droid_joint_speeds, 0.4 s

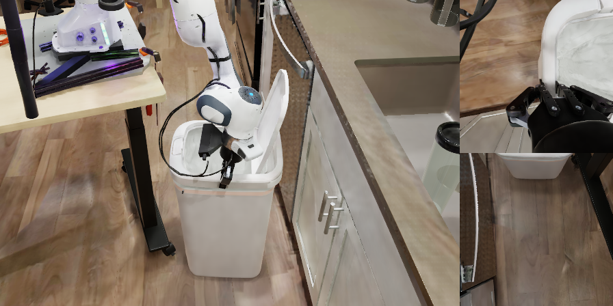R joints -61 78 1 -87 -19 154 -17, 259 -473 -350, -20 9 -98, 41 91 0, 28. Camera -95 -1471 701, 26 70 -66, 94 -35 1

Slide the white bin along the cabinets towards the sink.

[-0.33, 0.26, 0.00, 0.62, 0.26, -0.38, -0.05, 1.00]
